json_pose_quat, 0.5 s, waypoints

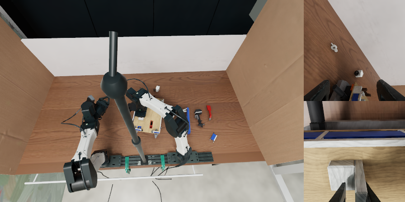R 273 8 132, 2 1 -100, 98 -20 2, 20. L 344 229 223, 90 -29 -33, 16 -48 86, 53. Camera -149 -35 1010, 51 -3 -86, -5 -100 0
{"right": {"position": [0.273, 0.008, 0.132], "rotation": [0.000, 0.773, 0.634, 0.012], "gripper": 0.020}, "left": {"position": [0.344, 0.229, 0.223], "rotation": [0.386, 0.743, 0.334, 0.433], "gripper": 0.053}}

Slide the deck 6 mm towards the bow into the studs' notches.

{"right": {"position": [0.279, 0.007, 0.147], "rotation": [0.003, 0.774, 0.633, 0.003], "gripper": 0.019}, "left": {"rotation": [0.386, 0.743, 0.333, 0.433], "gripper": 0.052}}
